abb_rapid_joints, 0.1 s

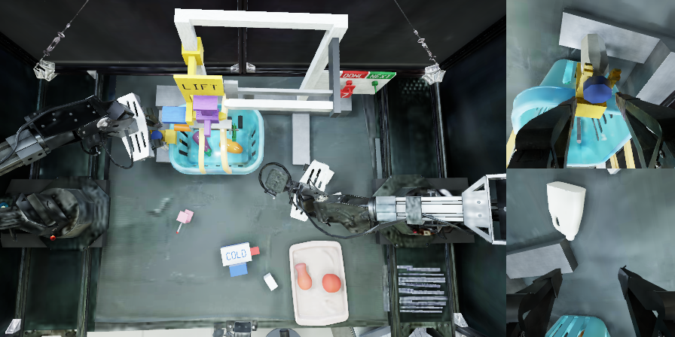R joints -2 1 38 -28 51 37, 80 -165 74, 36 4 -93, -88 35 -32, 59. L joints 40 -12 35 -6 53 -154, 193 212 146, 7 -24 -97, 96 29 0, 41. Camera 1 -1 899, 14 -3 -99, 0 -100 3
T_ROB_R: MoveAbsJ [-1.9,1.4,37.8,-27.9,50.6,37.4], vmax, fine, tool0;
T_ROB_R: g_MoveTo 59.2;
T_ROB_L: MoveAbsJ [40.1,-12.0,35.2,-5.9,53.2,-153.7], vmax, fine, tool0;
T_ROB_L: g_MoveTo 41.0;

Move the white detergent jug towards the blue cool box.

T_ROB_R: MoveAbsJ [-17.5,-3.2,41.9,-7.8,51.6,16.8], vmax, fine, tool0;
T_ROB_R: g_MoveTo 59.8;
T_ROB_L: MoveAbsJ [40.1,-12.2,36.0,-5.6,53.4,-153.8], vmax, fine, tool0;
T_ROB_L: g_MoveTo 42.5;
